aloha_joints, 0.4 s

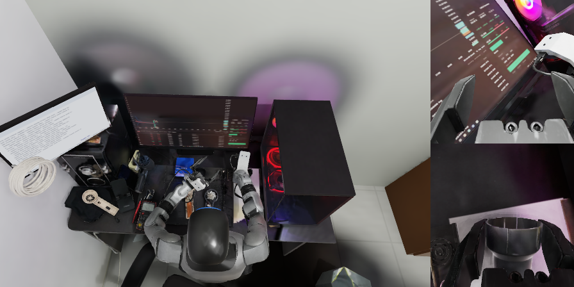R joints -57 -12 27 59 58 33 -36, 431 -164 33, 61 -27 -74, -26 -96 14, 52. L joints -36 36 -47 21 -16 -32 -2, 372 8 194, 65 -72 23, -54 -66 -53, 80. Camera -151 10 1206, 53 -2 -85, 1 -100 2
[-0.632, 0.629, -0.812, 0.371, -0.275, -0.564, -0.026, 0.95, -0.989, -0.212, 0.468, 1.034, 1.006, 0.575, -0.636, 0.62]

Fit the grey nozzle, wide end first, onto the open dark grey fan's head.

[-0.632, 0.629, -0.812, 0.371, -0.275, -0.564, -0.026, 0.97, -1.000, -0.271, 0.333, 0.801, 1.168, 0.795, -0.828, 0.13]
